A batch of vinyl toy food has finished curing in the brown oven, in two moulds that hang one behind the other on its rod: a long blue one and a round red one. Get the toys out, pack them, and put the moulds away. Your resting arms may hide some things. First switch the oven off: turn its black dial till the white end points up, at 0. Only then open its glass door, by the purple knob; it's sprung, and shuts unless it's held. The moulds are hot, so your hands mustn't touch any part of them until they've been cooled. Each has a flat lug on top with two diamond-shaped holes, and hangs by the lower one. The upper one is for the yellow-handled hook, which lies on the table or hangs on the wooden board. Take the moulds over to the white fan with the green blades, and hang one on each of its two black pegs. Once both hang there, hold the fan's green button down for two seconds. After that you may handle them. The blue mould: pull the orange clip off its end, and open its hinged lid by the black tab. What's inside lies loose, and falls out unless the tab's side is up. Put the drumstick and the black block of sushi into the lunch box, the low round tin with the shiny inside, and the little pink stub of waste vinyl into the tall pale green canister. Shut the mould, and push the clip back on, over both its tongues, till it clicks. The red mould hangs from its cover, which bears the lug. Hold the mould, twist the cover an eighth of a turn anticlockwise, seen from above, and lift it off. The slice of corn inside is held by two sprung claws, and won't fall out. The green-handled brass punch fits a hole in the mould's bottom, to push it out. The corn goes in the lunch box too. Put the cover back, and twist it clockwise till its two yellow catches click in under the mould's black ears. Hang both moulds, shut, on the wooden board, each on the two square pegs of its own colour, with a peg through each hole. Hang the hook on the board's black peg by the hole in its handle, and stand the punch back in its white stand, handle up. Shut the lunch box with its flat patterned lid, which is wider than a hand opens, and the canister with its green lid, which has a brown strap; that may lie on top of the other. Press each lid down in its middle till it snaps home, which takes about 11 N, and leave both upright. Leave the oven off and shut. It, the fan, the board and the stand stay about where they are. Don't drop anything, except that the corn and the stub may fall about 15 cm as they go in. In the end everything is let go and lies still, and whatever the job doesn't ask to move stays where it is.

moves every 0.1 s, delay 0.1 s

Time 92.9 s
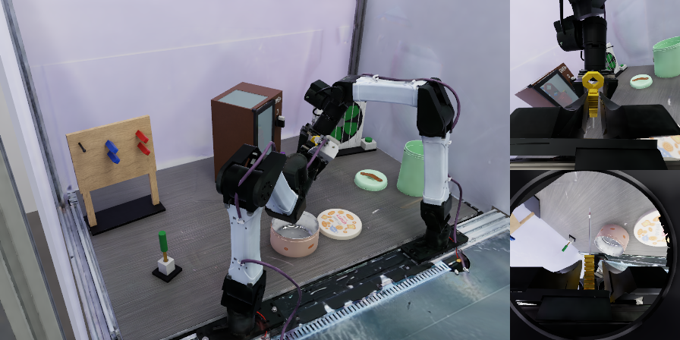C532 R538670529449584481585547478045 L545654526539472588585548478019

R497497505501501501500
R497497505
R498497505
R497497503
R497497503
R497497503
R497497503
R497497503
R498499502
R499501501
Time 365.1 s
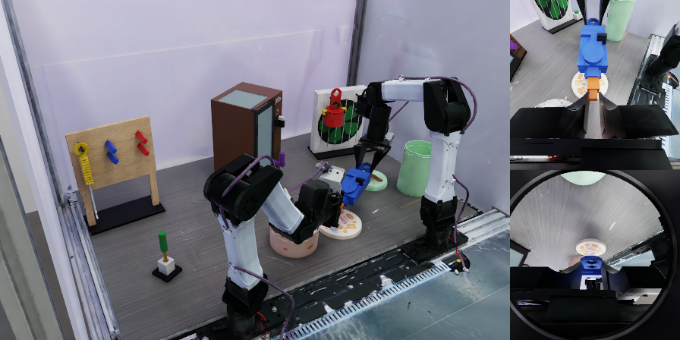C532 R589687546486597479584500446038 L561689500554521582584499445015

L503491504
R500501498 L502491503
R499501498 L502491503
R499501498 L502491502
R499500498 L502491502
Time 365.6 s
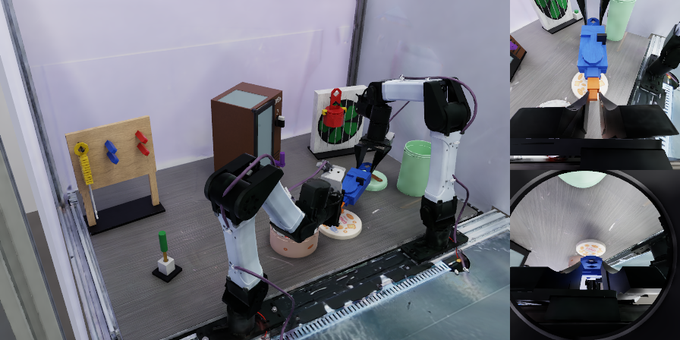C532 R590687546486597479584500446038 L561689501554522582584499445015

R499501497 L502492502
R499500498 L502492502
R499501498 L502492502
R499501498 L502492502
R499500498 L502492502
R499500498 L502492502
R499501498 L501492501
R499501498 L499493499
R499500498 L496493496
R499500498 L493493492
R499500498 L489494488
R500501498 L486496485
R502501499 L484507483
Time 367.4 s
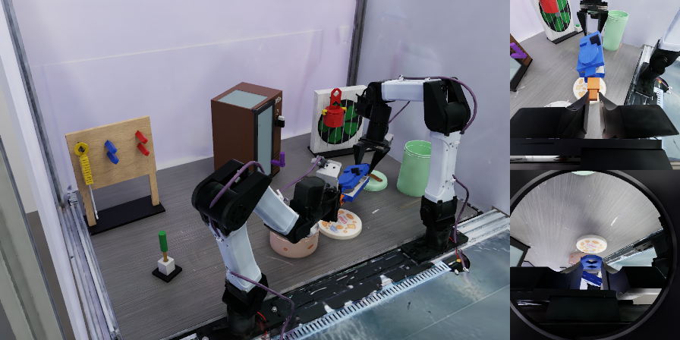C532 R588687545484596477584501446038 L560680499555512582583497444015

R502502502 L488529489493499505490
R499499498 L488537488491499508490
R498498497 L488539489490499508490
R498497497 L490533491491499507490
R497497497 L493523494493499505490
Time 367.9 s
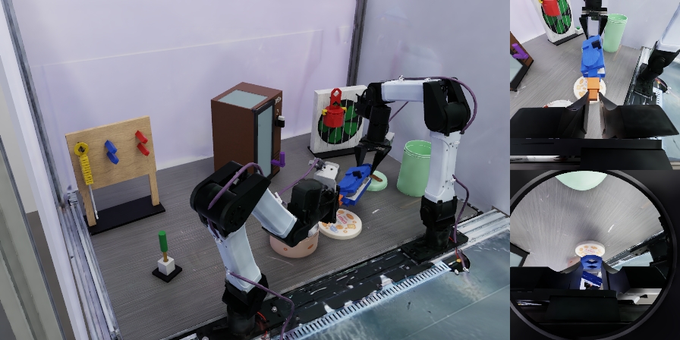C532 R590688546488597480585499447038 L559681497556511582583497444015

R497497498 L496514497496499504490
R498497498 L498508498498499502490
R499498498 L499503499
R500498499
R500498499
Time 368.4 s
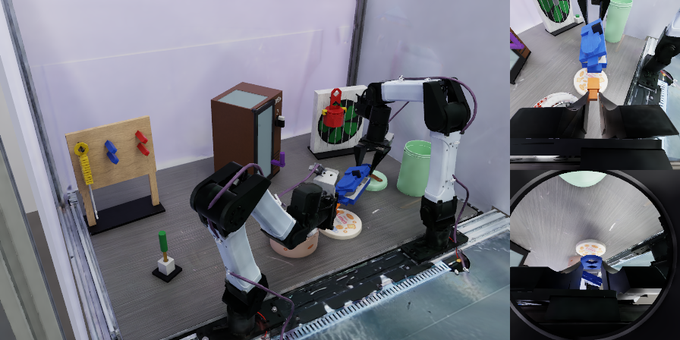C532 R589688546486597479584500446038 L557687496555518582583498445015

hold
hold
hold
hold
hold
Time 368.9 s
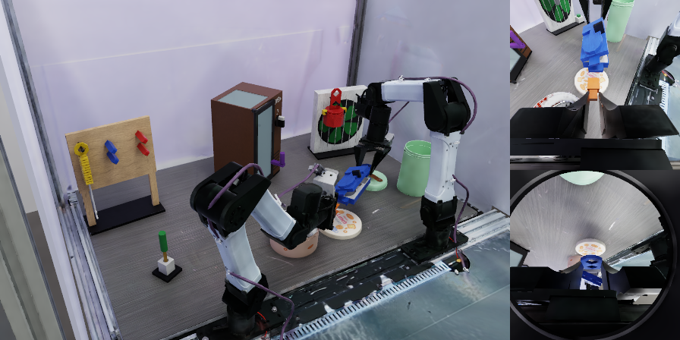C532 R589688545486597478584500446038 L557687496554518582584499445015

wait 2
L503494501499501501490
L506488502498500501490
L506478501498500502490
L507466501499500501490
L508457504501501499490
L508458507501501498490
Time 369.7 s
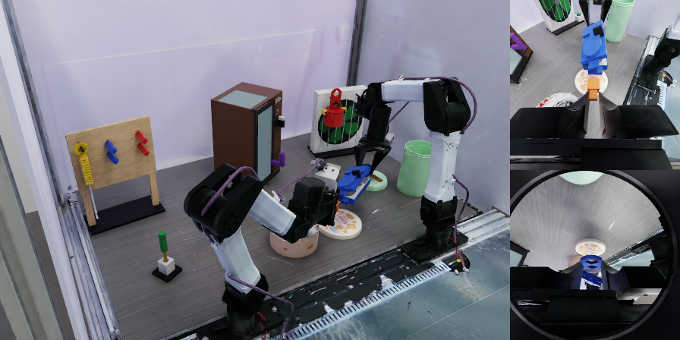C532 R589688545487597478584499446038 L557682496553520582584499446015

L513465514502501497490
L519469520504503496490
L520480521504502497490
L519490521503502497490
L511502513502501498490
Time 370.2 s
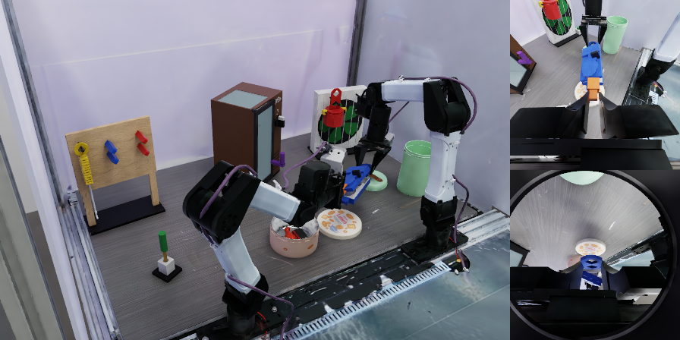C532 R589688545486597478584500446038 L562674500554517582584498446015

L505509507502501499490
L502508504
L501512502501501499490
L500515502500501501490
L500515502499501502490
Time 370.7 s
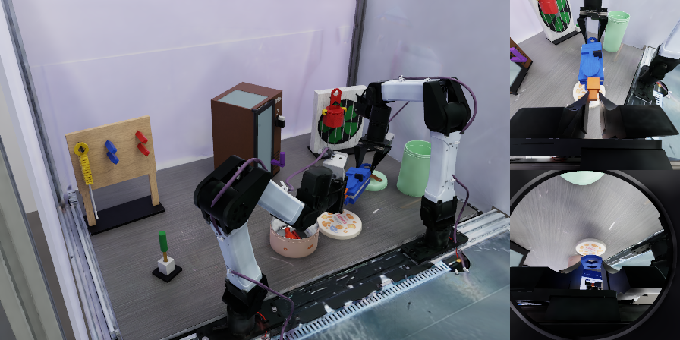C532 R589687546486597478584500446038 L563678502554518582584498446015

L500507501
L499502501500500500490
L498502497498500502490
L497504493497500503490
L492504487497501503490
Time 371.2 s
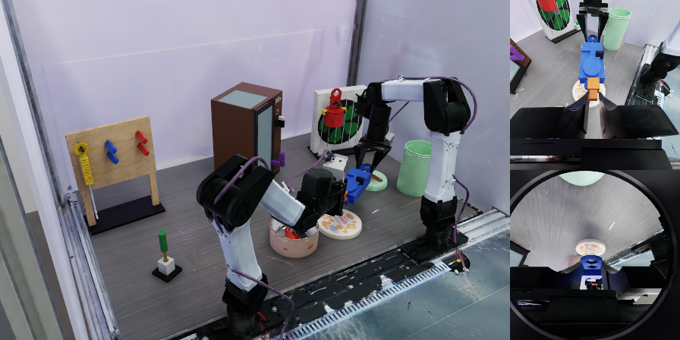C532 R589688546487597479584500446038 L563680502554518582584498446015

L488504481498500503490
L486500479500500500490
L487496480503500497490
L492503488503501497490
L496510495502501498490
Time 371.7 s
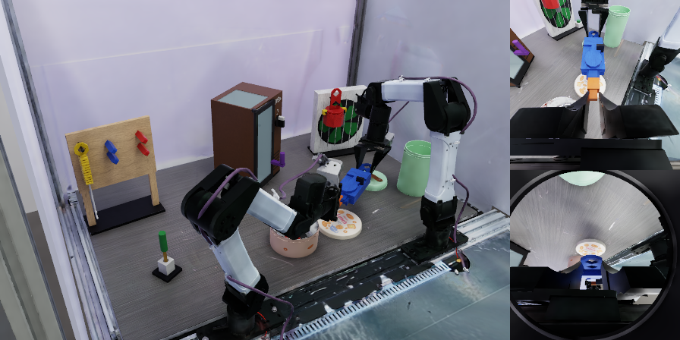C532 R589688546487597479584500446038 L558680495554518582584498446015

L504506504502501498490
L509500508503502497490
L511498510502502498490
L510498510501501499490
L508498511
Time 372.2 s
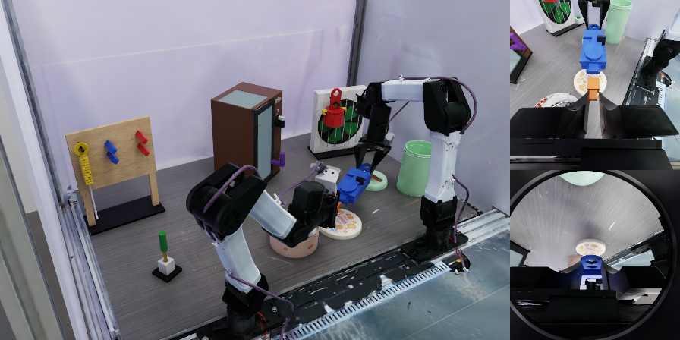C532 R589688546487597478584500446038 L558685495554519582584498446015

L508495511501501499490
L508489511502501498490
L508485510503501497490
L508484509503501497490
L508486508503501497490
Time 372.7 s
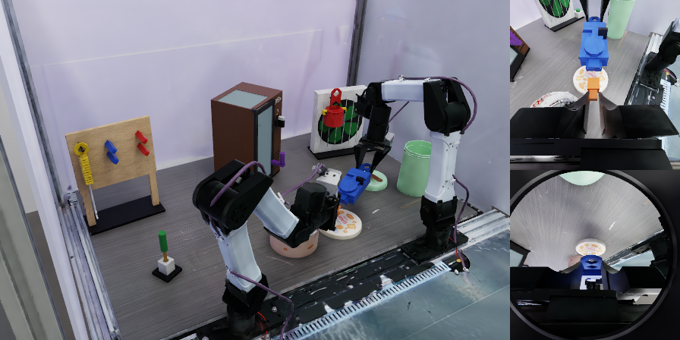C532 R589688546487597478584500446038 L558688496553522582584499446015

L507486508503501497490
L507486508503501497490
L506487507503501497490
L504491504
L503497501
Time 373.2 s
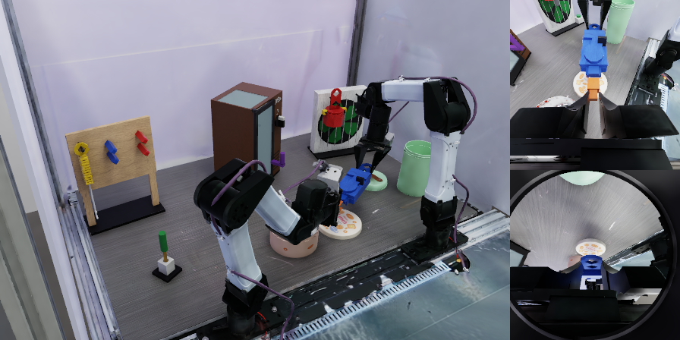C532 R589688546487597478584500446038 L559685498553519583584498446015

hold
hold
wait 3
L501499502
L502499504
L504499506
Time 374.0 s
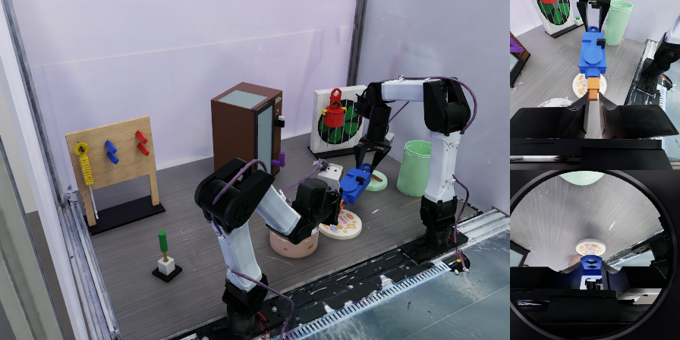C532 R589688546487597478584500446038 L560685498554518582584498445015

L504500508
L504501508499499501490
L504500508
L503501507
L502501506
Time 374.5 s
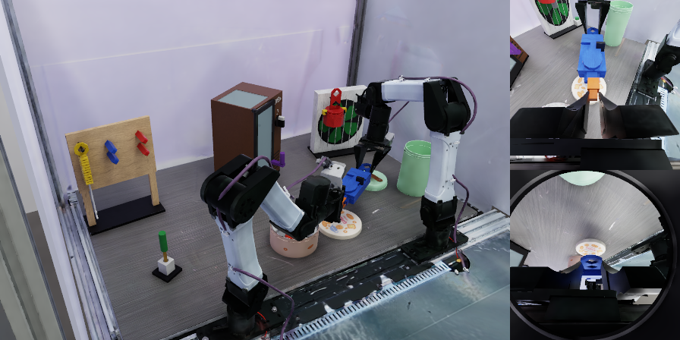C532 R589688546487597479584500446038 L562685501554519582584498445015

L501500505
R499500498 L500498504
R499499497 L500497503
R499499497 L500497503
R499499497 L500497503
R499499497 L500497503
R499499496 L500497502
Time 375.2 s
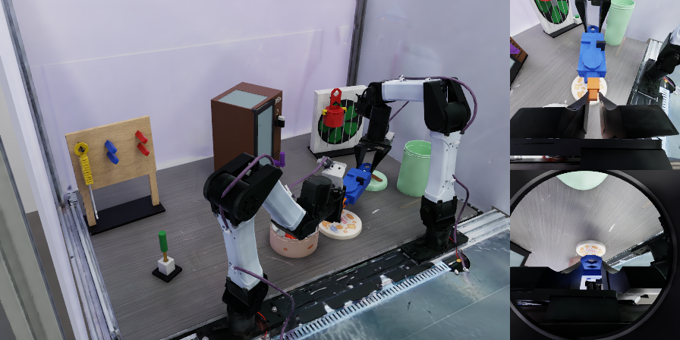C532 R590688547487597480584500446038 L563686502554520582584498446015

R499499496 L500497502
R499499496 L500497501
R499500496 L500497501
R499500496 L500497501
R499500496 L500497501
R499500496 L500497501
R499500496 L500497500
R499500496 L499498499
R499500496 L498498498
R499500496 L497499497
R499500496 L496499496
R499500496 L495499495
R499500496 L495499494
R499500496 L495500494
R500500496 L495500495
R500500497 L495500495
R500500497 L495500495
R500500497 L495500495
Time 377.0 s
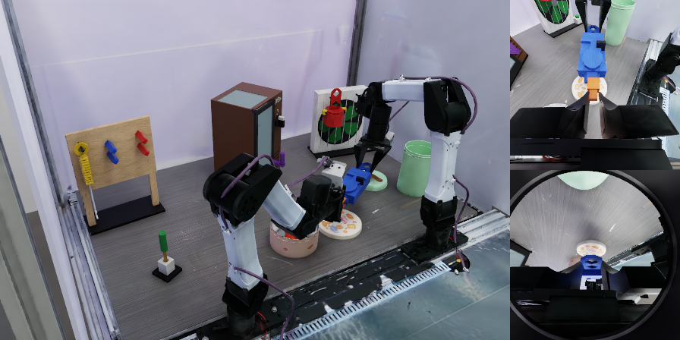C532 R590688547487597480584501446038 L562685502553520582584498446015

R500500497 L495501495
R500500497 L496502496
R501500498 L496502496
R501501498 L496502496
R501501498 L497502496
R501501499 L498503497
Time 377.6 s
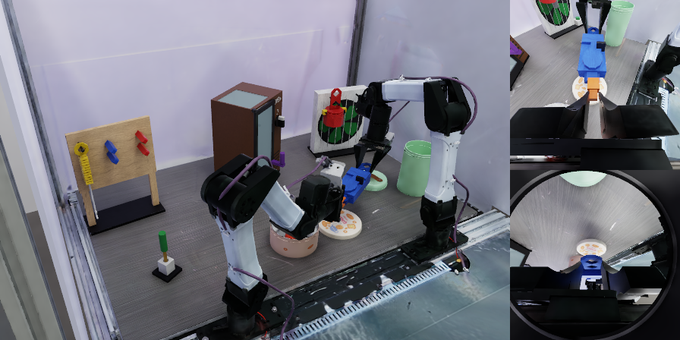C532 R589687546485597479584501446038 L562684501554518582584498446015

R502502500 L499505498
R502502500 L499505498
R502502500 L499505498
R502502500 L500505499
R502502500 L500505499
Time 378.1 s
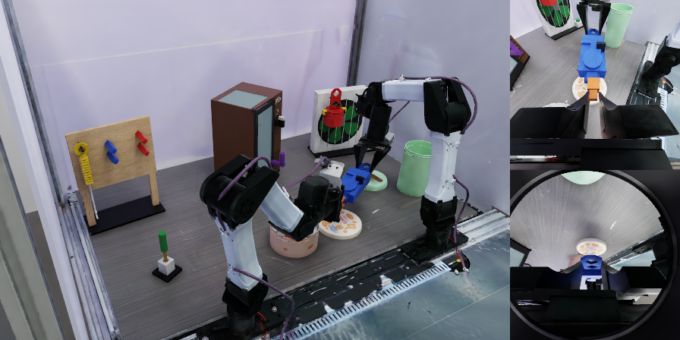C532 R589687546485597478584501446038 L561684501554517582584497446015

R502502501 L500505499
R502502501 L500505499
R502502501 L499505499
R502502501 L499505499
R502501501 L500504499
R502501501 L500504499
R502501501 L500504500
R502501501 L500503500
R501500503 L500503500
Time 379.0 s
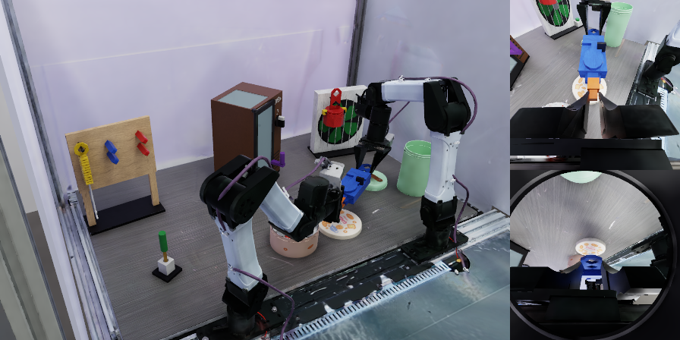C532 R589688545486596477584499446038 L561684501554518582584497446015

R500500506 L500503500
R500500507 L500503500
R500500507 L500503500
R500500506 L500503500
R500500506 L500503500
R500500506 L499503500
R500500505 L500502500
R499499504 L500501501
R498499503501500501490 L501500502
R497498501 L502498505
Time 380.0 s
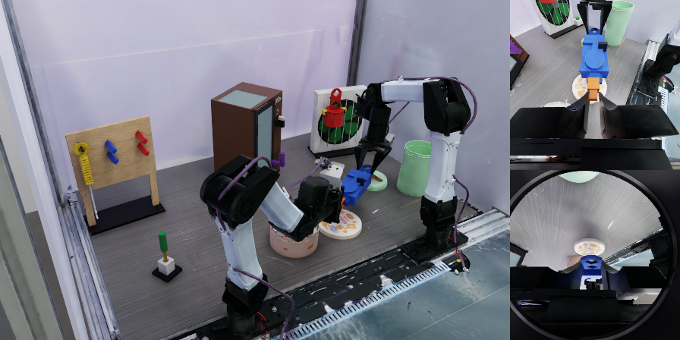C532 R590688545487597477584498446038 L561685500554518582584498446015

R497497497498500502490 L504494506501500500490
R496496494497499502490 L505491508502500499490
R495494489494500503490 L505486508503500497490
R494493486493500504490 L505483509504500496490
R494492482491500504490 L505480510505500496490
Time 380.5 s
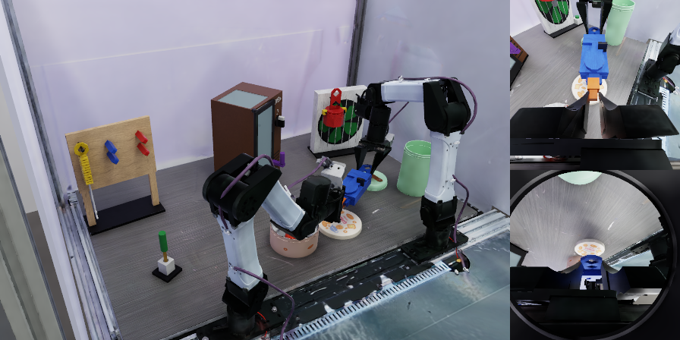C532 R590688545488597478584499446038 L562685501554519582584498446015

R493491479489500504490 L506477511506500495490
R493490477488500504490 L506476512507499494490
R492489473486500505490 L506472513508499493490
R491488470485499505490 L506470514508499493490
R491488471485499505490 L505470513508499493490
